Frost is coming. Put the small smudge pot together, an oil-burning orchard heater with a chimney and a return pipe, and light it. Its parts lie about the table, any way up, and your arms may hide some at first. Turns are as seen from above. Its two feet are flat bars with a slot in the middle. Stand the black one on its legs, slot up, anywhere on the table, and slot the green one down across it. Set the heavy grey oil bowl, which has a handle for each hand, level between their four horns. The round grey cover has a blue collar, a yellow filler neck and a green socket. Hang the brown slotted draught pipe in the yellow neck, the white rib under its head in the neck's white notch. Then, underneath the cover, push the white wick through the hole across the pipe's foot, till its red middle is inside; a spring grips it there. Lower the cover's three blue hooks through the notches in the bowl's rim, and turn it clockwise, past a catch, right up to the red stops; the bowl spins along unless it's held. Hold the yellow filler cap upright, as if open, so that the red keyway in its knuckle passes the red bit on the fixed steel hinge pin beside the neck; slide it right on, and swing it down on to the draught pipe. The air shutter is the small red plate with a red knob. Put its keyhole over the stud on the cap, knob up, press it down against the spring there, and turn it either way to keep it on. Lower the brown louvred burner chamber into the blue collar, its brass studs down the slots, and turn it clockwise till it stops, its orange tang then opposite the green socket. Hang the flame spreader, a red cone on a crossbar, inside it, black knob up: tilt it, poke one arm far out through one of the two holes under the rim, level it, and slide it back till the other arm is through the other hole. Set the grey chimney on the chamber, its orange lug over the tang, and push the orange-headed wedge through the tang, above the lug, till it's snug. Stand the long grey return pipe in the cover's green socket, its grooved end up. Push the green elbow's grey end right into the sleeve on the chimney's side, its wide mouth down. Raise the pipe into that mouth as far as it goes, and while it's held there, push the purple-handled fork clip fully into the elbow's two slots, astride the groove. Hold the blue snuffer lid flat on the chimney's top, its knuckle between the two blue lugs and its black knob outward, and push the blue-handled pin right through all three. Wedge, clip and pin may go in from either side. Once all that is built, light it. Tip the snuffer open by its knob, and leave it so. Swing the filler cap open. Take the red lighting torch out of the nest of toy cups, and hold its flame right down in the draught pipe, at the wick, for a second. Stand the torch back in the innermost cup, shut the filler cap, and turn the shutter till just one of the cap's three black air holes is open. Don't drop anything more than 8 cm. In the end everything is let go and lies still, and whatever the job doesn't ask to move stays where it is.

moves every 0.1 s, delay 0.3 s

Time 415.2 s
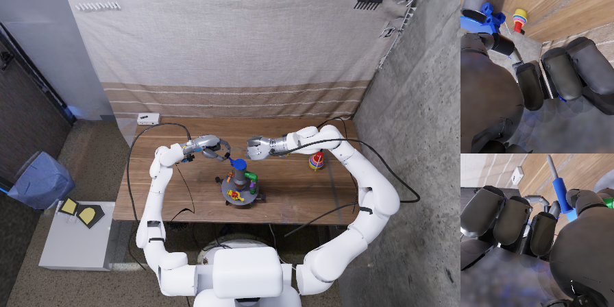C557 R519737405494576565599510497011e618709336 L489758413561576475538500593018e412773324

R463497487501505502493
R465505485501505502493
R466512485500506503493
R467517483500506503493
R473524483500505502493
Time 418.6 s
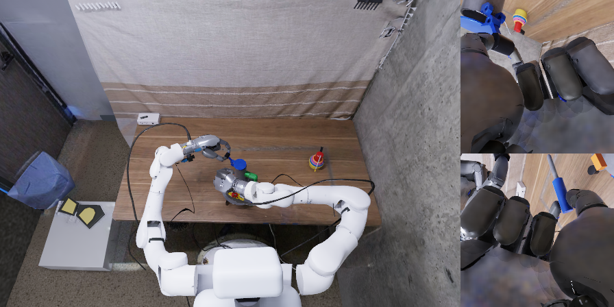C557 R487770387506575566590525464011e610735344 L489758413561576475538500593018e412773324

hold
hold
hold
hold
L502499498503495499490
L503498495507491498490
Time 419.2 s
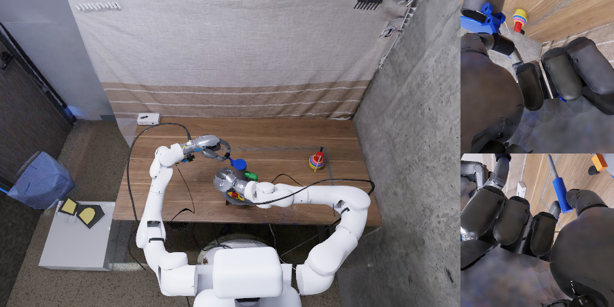C557 R487769387506575566590525464011e610735344 L489758413561576475538500593018e412773323

L502502493504494498490
L500506495
L499506500
L499505500
L499504500
L499503500
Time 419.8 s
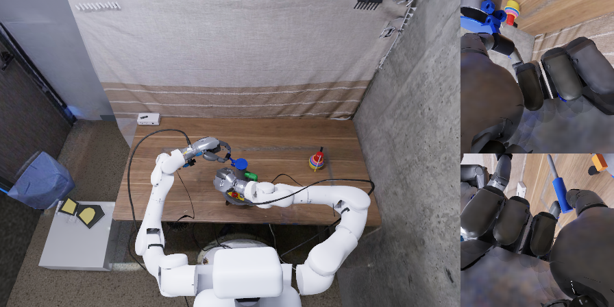C557 R487769387506575566590525464011e610735344 L490758412564575485530494595018e411777317

L499501501
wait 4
L500502500501500500490
L500505499
L500506499
L500505500
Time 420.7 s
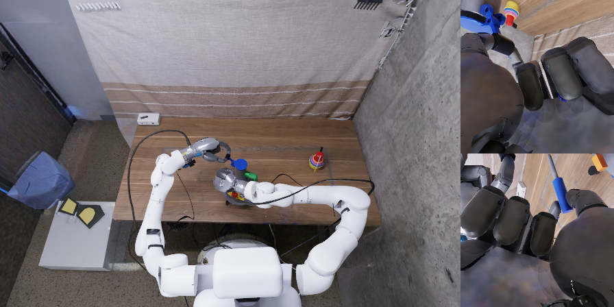C557 R487769387506575566590525464011e610735344 L490759412564576485530494595018e411777317

L500504500
L501504500
L501502500
hold
hold
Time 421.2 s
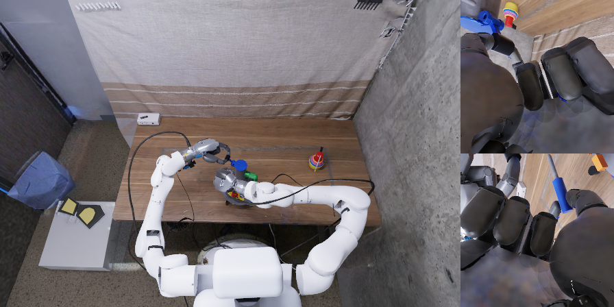C557 R487769387506575566590525464011e610735344 L490761412564576486530493595018e411778316

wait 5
L501500499500500501490
L501501499
L501503499
L500503500
L500502500
L500502500
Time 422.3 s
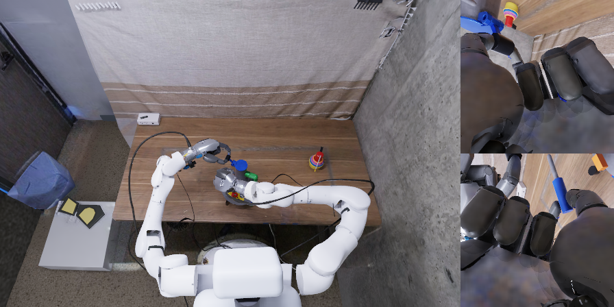C557 R487769387506575566590525464011e611736343 L490761412564576486530493595018e411778316

L500502500
L500502500
L500502500
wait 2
R507498500508499509493
R514496500516498518493
R513506496508499512493
R506510495499499503493
R502501502
R503499505
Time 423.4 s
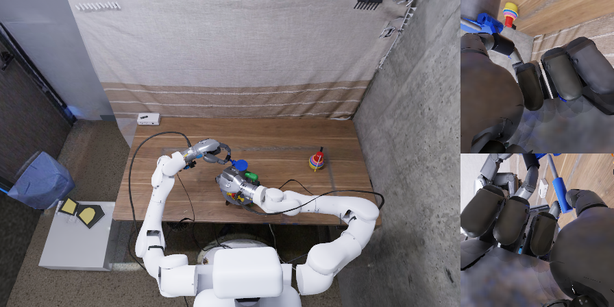C557 R491767389495564576585543470011e618741335 L490761412564576486530493595018e411778316

R503499505
R503499505
R502500503
R502500502
R502499501
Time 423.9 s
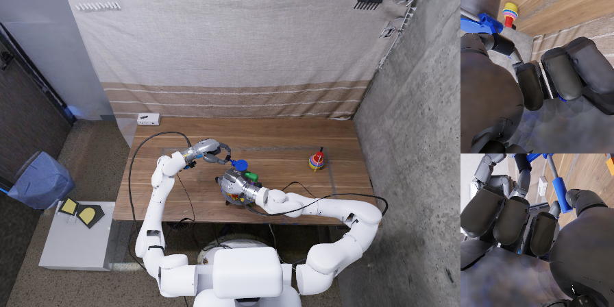C557 R491769389493565576585544470011e620742332 L490761412564576486530493595018e411778316

R502499501
R501499501
R501499502
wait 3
R500500498
R499500495
R497500493
R497501494
R496501495
R497501496
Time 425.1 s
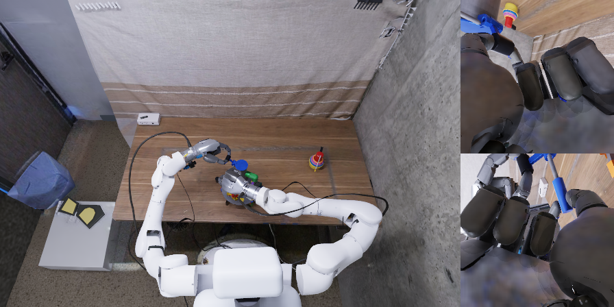C557 R492768390494564576585544470011e620742332 L490761412563576486530493595018e411778316

R497501496
R497501496
R497501497
R498501498
hold
hold
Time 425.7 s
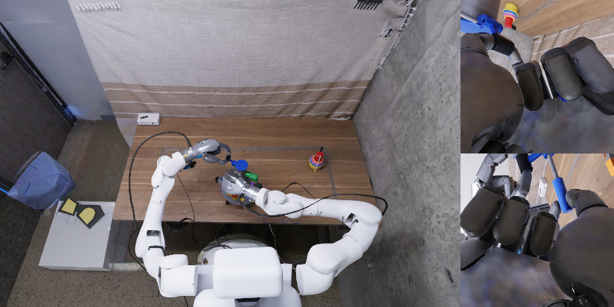C557 R492768389494565576585544470011e620742332 L490761412563576486530493595018e411778316

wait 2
R497502502501503500493
R494503505502505500493
R494505503501503500493
R500504503
R504502504
R503501503
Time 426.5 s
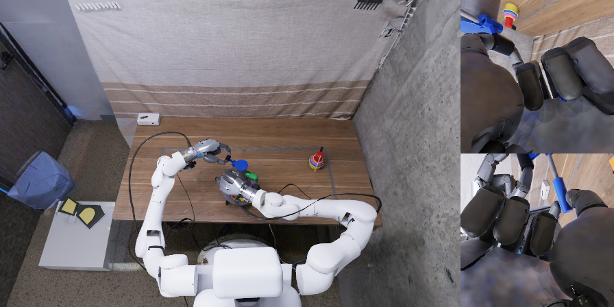C557 R490769389496563578583545468011e618745334 L490762412563576486530493595018e411778316

R503500503
R501499503
R501499503
R501500503
R500500503
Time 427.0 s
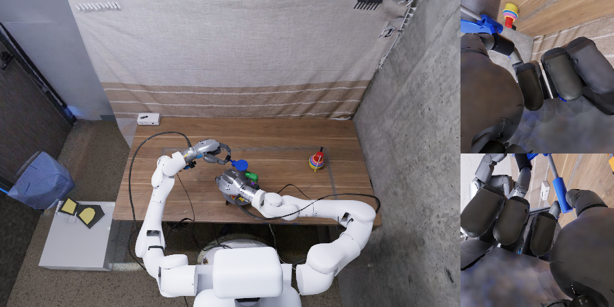C557 R490769390496563578583545468011e617745334 L490762412563576486530493595018e411778316

R500501503
R501501502
R502501501
R502501501
R503501501
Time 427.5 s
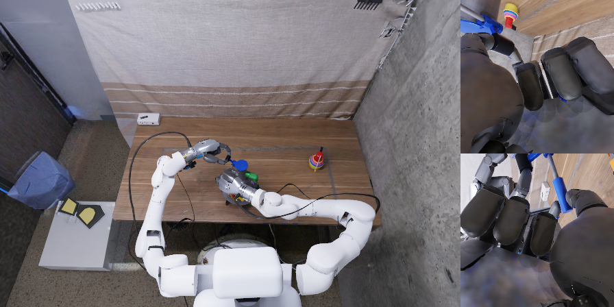C557 R489770391496563578583545467011e617745335 L490762412563576486530493595018e411778316

R503501501
R503500503
R502500504
R502500504
R502499503
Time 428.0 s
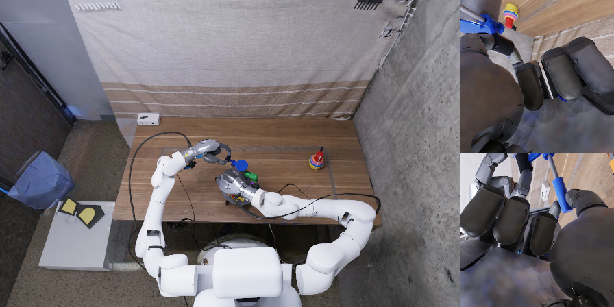C557 R490770390496563578583545468011e617745334 L490762412563576486530493595018e411778316

R502499503
R502499502
R502499502
R502500502
hold
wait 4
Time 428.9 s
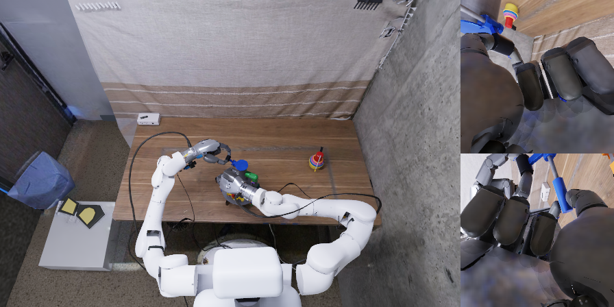C557 R490770391497563578583545467011e617745334 L490762412563576486530493595018e411778316

R500500501
R500500502
R501499503
R502499504
R502500505
R502500506
R502500504
R502499503
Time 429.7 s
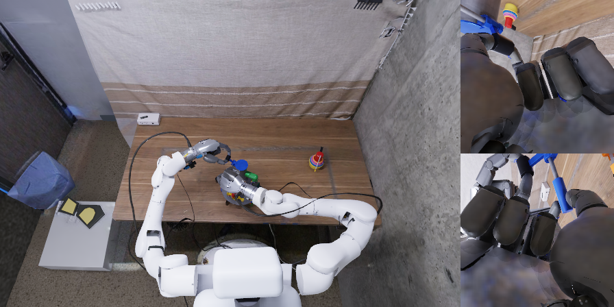C557 R491770392496563577583545468011e618744334 L490762412563576486529493595018e411778316

R502499503
hold
hold
hold
L500500500500500500516
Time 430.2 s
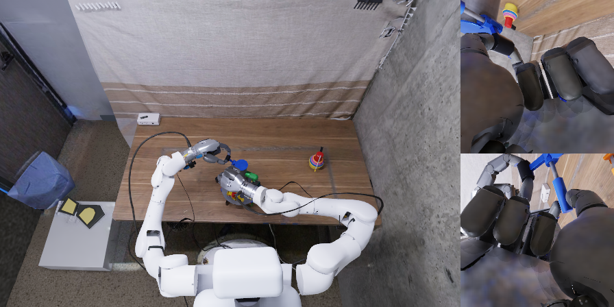C557 R491770393497563578583545467011e618744334 L490761412563576486529493595018e411778316

L500500500500500500516
L500500500500500500510
R500500500
R500500501
R500500502
R501500503
R501500503
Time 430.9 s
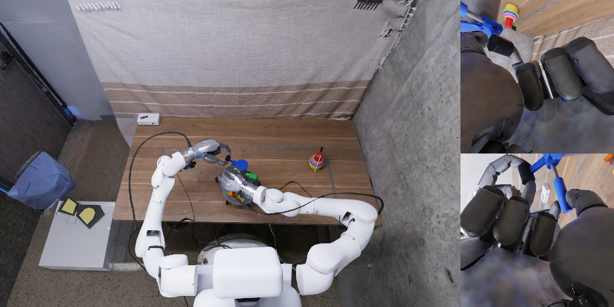C557 R491770394497563578583545467011e618744334 L490762412563576485530493595028e411778316

R502500503
R502500502
R501499501
R501499501
R500499502
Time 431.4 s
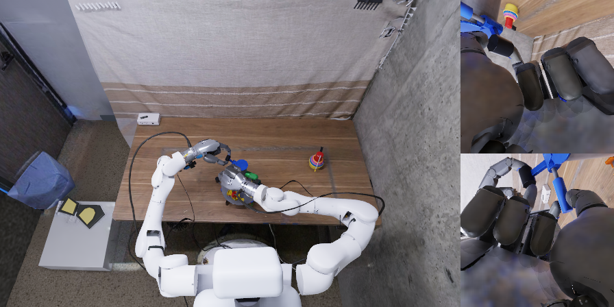C557 R492769395497563578583545467011e618744334 L490762412563576486530493595028e411778316

R500499503
R499500503
R499500503
R500500503
R500501503
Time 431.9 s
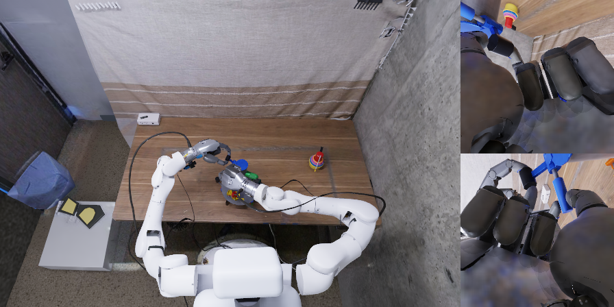C557 R492769396497563577583545467011e619743334 L490762412563576486530493595028e411778316

R501501503
R501502502
R501501501
R502501500
R502500502
